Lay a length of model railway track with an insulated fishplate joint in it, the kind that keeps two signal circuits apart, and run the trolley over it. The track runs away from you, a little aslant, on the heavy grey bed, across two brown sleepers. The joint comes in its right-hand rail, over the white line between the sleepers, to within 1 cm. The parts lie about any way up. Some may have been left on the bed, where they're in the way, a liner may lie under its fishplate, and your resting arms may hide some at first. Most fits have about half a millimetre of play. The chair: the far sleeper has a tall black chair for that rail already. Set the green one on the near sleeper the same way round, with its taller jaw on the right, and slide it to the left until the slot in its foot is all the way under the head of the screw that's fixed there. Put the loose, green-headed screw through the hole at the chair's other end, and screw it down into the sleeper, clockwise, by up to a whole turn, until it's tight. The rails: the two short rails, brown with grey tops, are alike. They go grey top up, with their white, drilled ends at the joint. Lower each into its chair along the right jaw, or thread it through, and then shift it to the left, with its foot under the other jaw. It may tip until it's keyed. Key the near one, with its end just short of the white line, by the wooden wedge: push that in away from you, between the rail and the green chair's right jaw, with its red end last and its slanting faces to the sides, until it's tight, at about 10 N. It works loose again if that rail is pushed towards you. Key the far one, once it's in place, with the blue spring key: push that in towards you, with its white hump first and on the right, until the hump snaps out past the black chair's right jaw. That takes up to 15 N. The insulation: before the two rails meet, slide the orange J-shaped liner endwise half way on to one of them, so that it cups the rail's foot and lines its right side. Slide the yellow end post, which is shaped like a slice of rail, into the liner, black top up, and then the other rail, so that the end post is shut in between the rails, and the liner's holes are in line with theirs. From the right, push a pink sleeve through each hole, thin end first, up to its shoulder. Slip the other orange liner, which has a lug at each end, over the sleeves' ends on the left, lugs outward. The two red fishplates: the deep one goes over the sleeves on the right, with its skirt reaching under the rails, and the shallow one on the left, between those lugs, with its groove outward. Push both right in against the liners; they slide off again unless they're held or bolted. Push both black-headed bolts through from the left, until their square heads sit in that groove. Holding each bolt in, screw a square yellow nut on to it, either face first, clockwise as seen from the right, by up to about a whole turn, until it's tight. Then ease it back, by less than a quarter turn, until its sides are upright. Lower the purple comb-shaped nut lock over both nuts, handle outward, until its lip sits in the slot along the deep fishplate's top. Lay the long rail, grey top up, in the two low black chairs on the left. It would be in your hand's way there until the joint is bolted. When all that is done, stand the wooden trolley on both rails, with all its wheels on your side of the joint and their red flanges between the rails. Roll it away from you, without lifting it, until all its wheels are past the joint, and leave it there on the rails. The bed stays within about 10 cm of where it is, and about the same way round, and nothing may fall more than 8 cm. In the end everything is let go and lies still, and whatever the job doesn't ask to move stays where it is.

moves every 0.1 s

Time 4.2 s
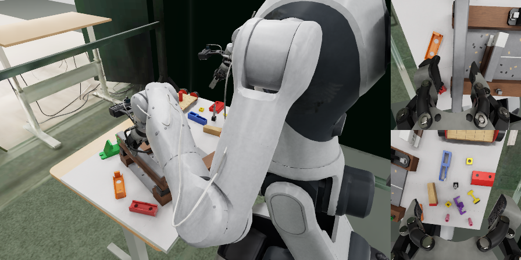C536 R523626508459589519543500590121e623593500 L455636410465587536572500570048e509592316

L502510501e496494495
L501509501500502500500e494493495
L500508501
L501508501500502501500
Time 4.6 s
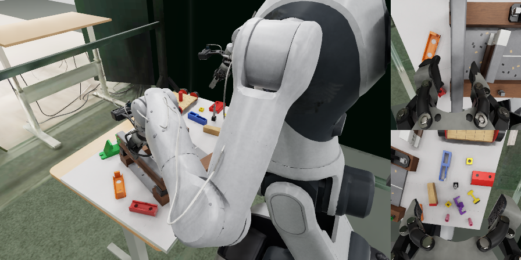C536 R523626508459589519543500590121e623593500 L455639410466586537573500568047e508591315

L500507502
L501505500
L501502500
hold
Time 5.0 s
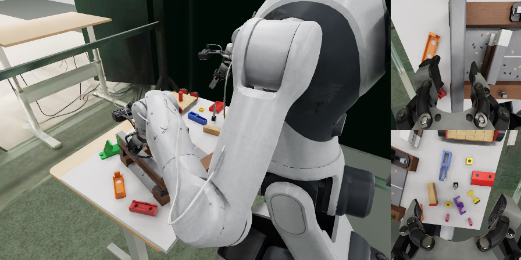C536 R523626508459589519543500590121e623593500 L455640411466586537574500567047e508591315

hold
L499508503500501500500
L498513505
L498512505
L497509505
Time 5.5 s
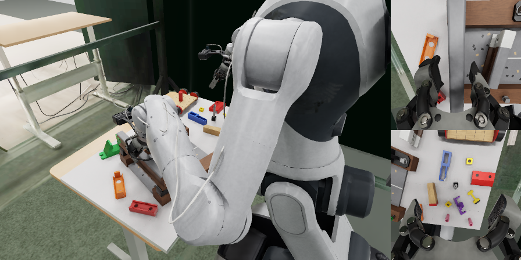C536 R523626508459589519543500590121e623593500 L454645412466586537574500567047e508592316

L497508504
L498507503
L499503502
L498503502
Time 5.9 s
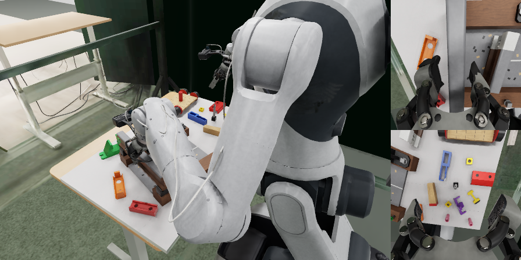C536 R523626508459589519543500590121e623593500 L453647413466586537574500567047e508593318

L497505503
L497506503
L498504503
L499502502
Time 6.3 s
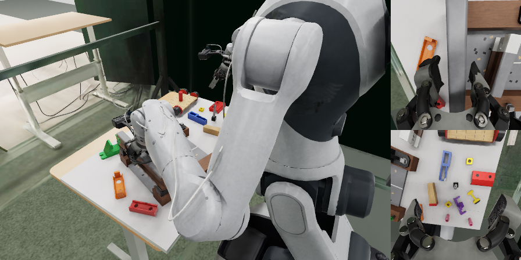C536 R523626508459589519543500590121e623593500 L453649414466586537574500567047e508594319

hold
L500500501500501500460
L500499501500501500460
L500499500500500500467
